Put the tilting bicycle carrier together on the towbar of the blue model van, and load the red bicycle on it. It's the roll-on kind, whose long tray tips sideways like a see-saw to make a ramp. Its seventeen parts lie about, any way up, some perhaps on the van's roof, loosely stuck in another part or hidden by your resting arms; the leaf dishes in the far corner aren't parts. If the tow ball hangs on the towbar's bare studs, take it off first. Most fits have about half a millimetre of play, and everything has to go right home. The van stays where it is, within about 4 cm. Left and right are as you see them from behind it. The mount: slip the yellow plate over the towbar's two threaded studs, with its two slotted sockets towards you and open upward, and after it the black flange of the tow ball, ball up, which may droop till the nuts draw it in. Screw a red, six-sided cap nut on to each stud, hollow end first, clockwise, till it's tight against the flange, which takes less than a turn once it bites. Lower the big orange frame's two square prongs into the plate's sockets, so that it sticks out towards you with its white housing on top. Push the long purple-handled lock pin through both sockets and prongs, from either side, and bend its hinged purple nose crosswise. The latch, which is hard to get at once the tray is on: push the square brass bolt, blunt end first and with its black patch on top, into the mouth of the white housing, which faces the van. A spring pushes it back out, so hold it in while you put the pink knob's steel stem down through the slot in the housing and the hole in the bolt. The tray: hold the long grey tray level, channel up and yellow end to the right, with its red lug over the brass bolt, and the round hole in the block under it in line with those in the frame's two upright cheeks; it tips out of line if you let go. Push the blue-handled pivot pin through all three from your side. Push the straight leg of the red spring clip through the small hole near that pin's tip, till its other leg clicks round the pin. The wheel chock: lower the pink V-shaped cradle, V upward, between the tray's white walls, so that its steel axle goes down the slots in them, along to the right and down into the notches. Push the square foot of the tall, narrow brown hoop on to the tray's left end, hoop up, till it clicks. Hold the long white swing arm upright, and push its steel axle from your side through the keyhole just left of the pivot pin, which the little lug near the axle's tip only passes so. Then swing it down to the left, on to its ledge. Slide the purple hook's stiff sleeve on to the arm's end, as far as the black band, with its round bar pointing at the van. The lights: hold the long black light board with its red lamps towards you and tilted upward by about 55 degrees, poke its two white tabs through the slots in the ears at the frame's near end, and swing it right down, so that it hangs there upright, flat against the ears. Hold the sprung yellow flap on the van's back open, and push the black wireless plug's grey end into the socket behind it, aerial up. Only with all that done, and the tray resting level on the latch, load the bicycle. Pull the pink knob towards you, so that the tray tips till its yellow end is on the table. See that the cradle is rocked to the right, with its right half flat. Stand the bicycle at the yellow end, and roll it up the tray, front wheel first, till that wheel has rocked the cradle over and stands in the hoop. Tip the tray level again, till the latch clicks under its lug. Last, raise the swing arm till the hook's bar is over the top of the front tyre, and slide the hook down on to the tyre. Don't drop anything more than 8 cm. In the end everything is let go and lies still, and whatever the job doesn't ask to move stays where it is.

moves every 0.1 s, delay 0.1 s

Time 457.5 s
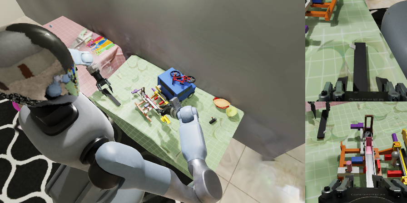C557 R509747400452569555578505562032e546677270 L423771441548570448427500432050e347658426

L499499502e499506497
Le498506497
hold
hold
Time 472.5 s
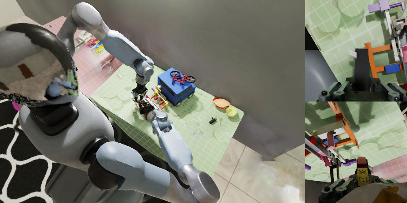C557 R481740405457551575410481462020e544679267 L477746411483598489589520540026e427609428

R501498501500500500481
R500498501500500500481
R501498501
hold
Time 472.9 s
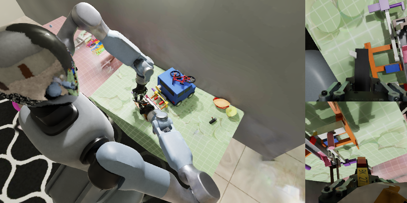C557 R481740405457551575410481462020e544679267 L477746411483598489589520540026e427609428

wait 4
L500500500499500500514
L500500500499500500512
L499501500500500500510
R498504498
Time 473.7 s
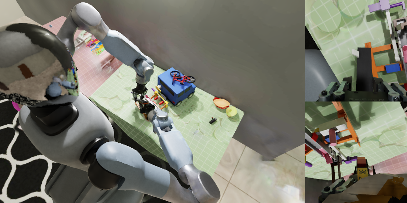C557 R482739406458550575410481462020e544679267 L477746411483598488589521540036e427609428

R497504498
R498503498
R499502498
R499501499
